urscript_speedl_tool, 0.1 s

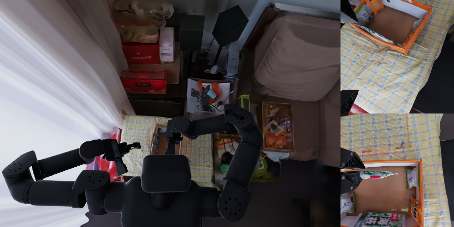R 32 1245 259, 11 99 -2, -98 11 17, 8. L -210 1225 203, 32 94 13, -88 34 -34, 108. Camera 1417, 0 94 33, 100 0 0

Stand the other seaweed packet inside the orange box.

speedl(in_tool([0.000, 0.006, 0.061, 0.00, 0.00, 0.00]), a=5) # right
rq_move(241) # right
speedl(in_tool([-0.004, 0.004, 0.002, 0.00, 0.00, 0.00]), a=5) # left
rq_move(0) # left
